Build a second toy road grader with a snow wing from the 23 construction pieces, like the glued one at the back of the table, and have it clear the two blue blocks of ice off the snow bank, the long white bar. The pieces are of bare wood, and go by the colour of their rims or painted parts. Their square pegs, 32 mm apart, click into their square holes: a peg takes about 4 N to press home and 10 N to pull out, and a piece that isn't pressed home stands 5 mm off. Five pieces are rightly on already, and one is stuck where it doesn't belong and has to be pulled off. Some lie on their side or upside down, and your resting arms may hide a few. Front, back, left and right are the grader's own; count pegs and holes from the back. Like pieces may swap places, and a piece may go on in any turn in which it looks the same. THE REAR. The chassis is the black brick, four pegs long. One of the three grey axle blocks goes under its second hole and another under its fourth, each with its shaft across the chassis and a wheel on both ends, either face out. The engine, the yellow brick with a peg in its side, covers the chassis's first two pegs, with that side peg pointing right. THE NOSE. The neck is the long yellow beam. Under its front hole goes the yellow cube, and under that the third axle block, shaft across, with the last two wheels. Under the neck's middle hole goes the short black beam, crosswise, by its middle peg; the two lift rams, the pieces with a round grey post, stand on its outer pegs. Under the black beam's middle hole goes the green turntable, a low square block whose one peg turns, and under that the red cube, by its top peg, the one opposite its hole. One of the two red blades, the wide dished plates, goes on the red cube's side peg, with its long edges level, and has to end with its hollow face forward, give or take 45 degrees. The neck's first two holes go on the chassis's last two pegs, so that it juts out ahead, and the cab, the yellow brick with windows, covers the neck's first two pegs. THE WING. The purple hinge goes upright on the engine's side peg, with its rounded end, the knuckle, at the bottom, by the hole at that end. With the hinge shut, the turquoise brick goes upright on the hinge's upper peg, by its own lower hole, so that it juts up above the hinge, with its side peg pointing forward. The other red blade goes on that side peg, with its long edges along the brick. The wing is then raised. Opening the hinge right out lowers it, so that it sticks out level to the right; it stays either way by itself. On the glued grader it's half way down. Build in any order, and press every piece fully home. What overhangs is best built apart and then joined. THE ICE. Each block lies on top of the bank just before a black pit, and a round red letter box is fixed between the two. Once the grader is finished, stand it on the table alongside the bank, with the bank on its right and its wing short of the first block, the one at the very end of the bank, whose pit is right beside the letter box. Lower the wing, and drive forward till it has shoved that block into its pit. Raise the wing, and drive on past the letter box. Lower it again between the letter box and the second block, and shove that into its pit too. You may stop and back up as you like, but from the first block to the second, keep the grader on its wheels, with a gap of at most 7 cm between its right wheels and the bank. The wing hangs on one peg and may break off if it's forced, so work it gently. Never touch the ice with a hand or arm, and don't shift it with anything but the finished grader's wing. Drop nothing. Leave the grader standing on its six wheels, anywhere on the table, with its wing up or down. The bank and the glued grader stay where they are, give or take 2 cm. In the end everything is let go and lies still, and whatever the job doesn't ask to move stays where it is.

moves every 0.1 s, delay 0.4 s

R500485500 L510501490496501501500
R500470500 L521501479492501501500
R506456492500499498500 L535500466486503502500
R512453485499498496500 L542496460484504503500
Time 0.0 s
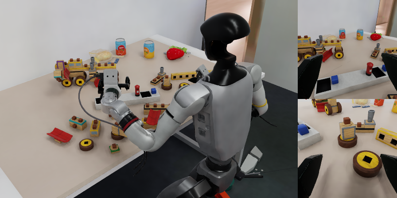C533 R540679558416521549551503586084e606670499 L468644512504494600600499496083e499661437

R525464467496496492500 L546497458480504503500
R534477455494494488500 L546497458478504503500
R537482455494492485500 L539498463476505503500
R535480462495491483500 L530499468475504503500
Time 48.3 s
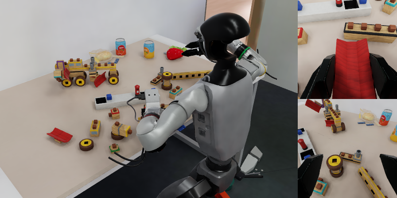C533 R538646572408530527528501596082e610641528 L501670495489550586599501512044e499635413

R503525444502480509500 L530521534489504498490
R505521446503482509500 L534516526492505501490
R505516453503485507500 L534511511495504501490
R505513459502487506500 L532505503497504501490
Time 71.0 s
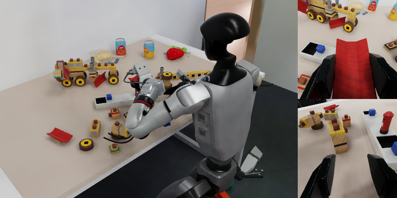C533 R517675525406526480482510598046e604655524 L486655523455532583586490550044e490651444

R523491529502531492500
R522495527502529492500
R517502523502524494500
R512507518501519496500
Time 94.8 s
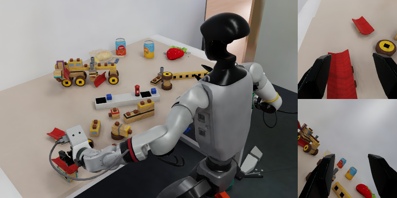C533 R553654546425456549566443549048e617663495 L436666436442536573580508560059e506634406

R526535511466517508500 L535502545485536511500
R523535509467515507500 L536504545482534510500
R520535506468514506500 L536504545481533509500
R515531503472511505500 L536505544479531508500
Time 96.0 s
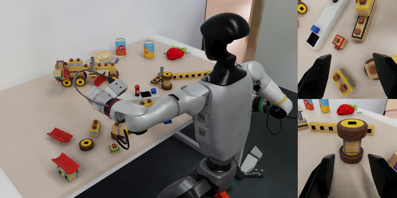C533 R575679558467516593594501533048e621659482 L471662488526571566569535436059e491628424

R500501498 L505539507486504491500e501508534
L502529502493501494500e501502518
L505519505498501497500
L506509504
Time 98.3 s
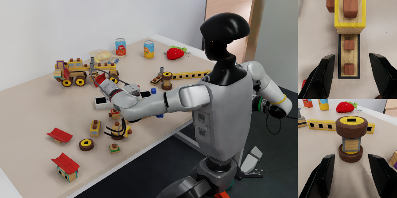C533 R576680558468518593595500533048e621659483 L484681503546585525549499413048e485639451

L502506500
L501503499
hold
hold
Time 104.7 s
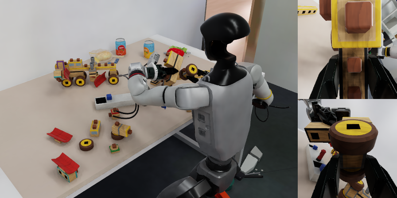C533 R540654540408463511531446578031e612664505 L529651533590518539540432438031e494639473

hold
R498498500
R495496499500501500490
R494496499
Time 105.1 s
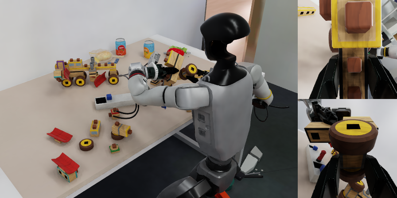C533 R539654540408463511531447579031e612664506 L530650533591517538539432437031e494639473

R495498498
R496499499
R496499499
R497499499
hold
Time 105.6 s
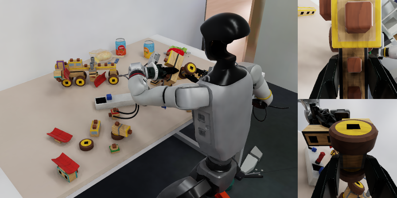C533 R538653540408462512532447579031e612664506 L530650533591517538539432438031e494639473

hold
hold
hold
hold
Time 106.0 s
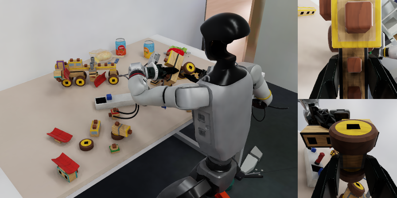C533 R537652540408462512532447579031e611664506 L530650533591517538539432438031e494639474

hold
hold
hold
R499501500
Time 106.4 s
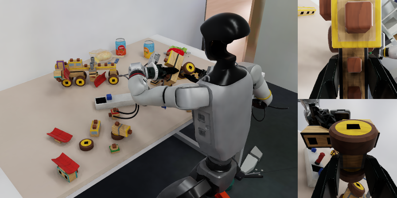C533 R537652540408462512532447578031e611664506 L530650533591517538539432438031e494639474

R499501501
R498500501
R498500501
R498500501
R498499500
R498498500
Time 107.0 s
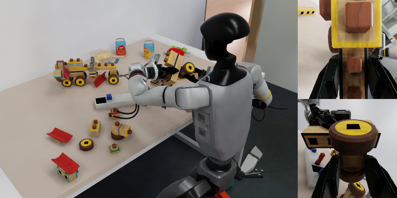C533 R537652540408462512532447578031e611664506 L530650533591517538539432438031e494639474

R498498500
R497498500
R497498500
R498499500
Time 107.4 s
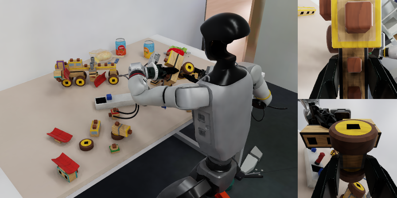C533 R536652540408463512532447578031e611665506 L530650533591517538539432438031e494639474

hold
hold
hold
R498497499 L503501498499501500490
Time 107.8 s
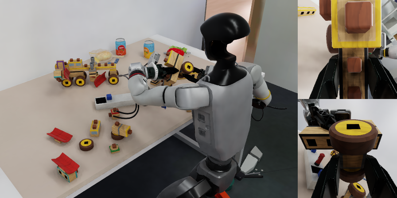C533 R535652540408463512532447578031e610665506 L530650533591517538539432438031e494639474

R496494498501499502490 L505503497
R495492497 L506504497498502500490
R494490497502499503490 L508505496497503499490
R495491497501499504490 L508506496496503499490
R496491497501499506490 L508507496496503499490
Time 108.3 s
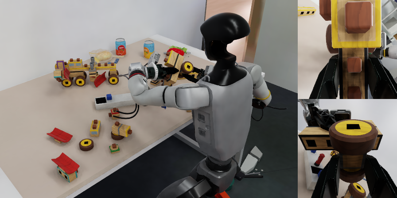C533 R535651540408463512532447578031e610665506 L530650533591518538540433437031e494639473

R497491497503497505490 L509507496497504499490
R498491497505495503490 L510506496497504499490
R499490496504496500490 L511506496497504499490
R500490496502498499490 L511505495497504498490
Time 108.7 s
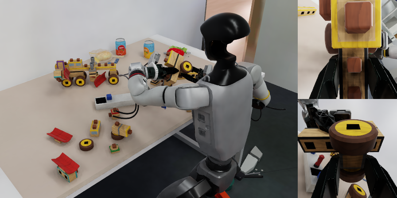C533 R534651540408462513533447579031e610665507 L530650533591518538540433437031e494639473

R499490495500501500490 L510505495497504498490
R499491496499502503490 L510506496497503499490
R498491497501500504490 L509506496497503499490
R498491497504497505490 L509506496497503499490
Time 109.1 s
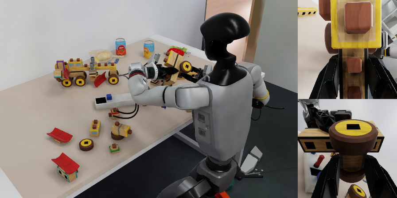C533 R533651540408462511531446578031e609665507 L529651534591518538540433437031e494639473

R500495498503498503490 L505502498498502499490
R501499500501499502490 L501499499499500499490
R502500500500500501490 L499497500500499498490
R502503501499500500490 L497496501501498498490
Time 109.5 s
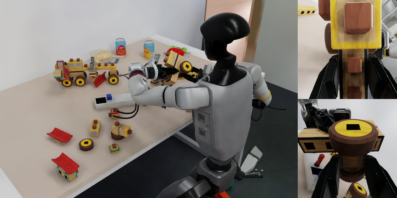C533 R533651540408464514532448579031e610665506 L530651533591518538540433437031e494639473

R501502501 L496496501
R501502501 L497496501
R501502501 L497496501
R501502501 L497496501
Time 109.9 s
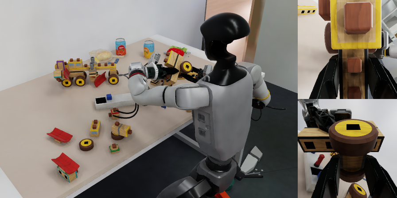C533 R534651540408463513532447578031e610665507 L530651533591519538540433438031e494639473

R501502501 L497496501
R501502501 L497496501
R502502501 L497497501
R501502501 L497497501
R501502501 L497497501
R501502501 L497498501
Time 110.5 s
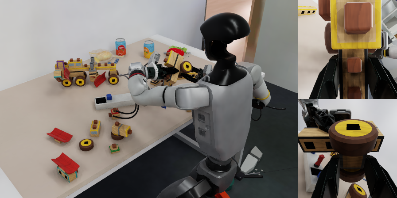C533 R534651540408462512532447579031e610665507 L530650533591518538540432438031e494639473

R501502501 L497498501
R501503501 L497498501
R501503501 L497498501
R501503501 L498498501
R501503501 L498498501
R501503501 L498498501
R501503501 L498498501
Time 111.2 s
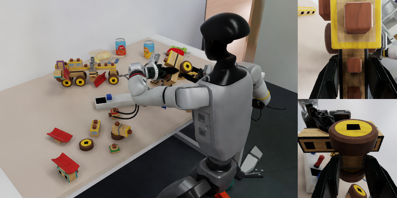C533 R534651540408462512532447579031e610665507 L530650533591517538539432438031e494639473

R501503501 L498498501
R501503501 L498498501
R501503501 L498498501
R501503501 L498498501
R501502501500501499525 L500500500501500500490
R500500500500500500525 L501501499500501500490
R499499500501500500517 L504503498
R499498499 L508506497497504501490
R499497499 L508506497497503501490
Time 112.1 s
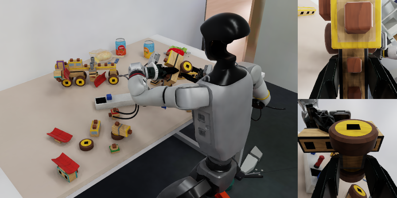C533 R534651540408462512532448579034e610665507 L529650533591517539539432438031e494639473

R499497499 L508506498497503501490
R499497499 L508506498497503501490
R499497499 L505506498498502501490
R499497499 L503504498
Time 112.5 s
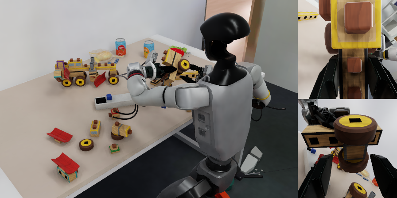C533 R534651540408462513532448579054e610665506 L528649534590515541540433437031e493639473

R500497500 L502502499
R500498500
hold
hold
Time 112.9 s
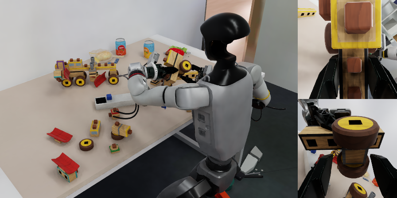C533 R534651540408463513532447579054e610665506 L529650533591516539539432437031e494639473

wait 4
R515507498500500500493 L486505501502493502490
R530514497500500500493 L473510502503486504490
R521526513488501493495 L464510503505482506490
R504532530476502487500 L466506504507482506490
R491541541467502481500 L473502504507486504490
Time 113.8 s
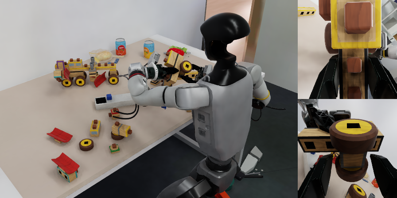C533 R534651539408462512532447578053e610665507 L529651533590517539540432438031e493639472

R488546543464502479500 L480500504506489503490
R489546542464503480500 L489497503504494501490
R490545539466503481500 L495496502502497500490
R493540533471503483500 L498495501
